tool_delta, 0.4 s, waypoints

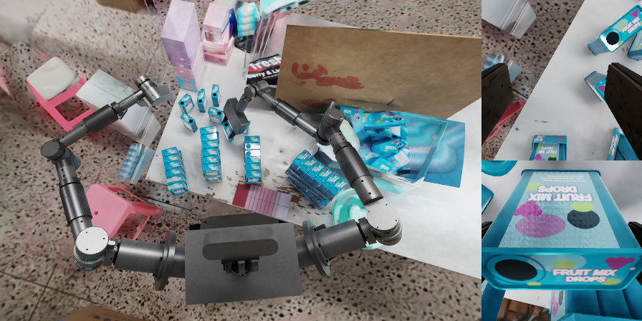R -68 1257 553, -34 93 -15, 42 1 -91, 78. L -370 1108 621, -8 96 26, 96 1 27, 61. Camera 1340, 0 96 30, 100 0 0

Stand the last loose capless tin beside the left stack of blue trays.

R481500454500501499500 L501500501500500500499
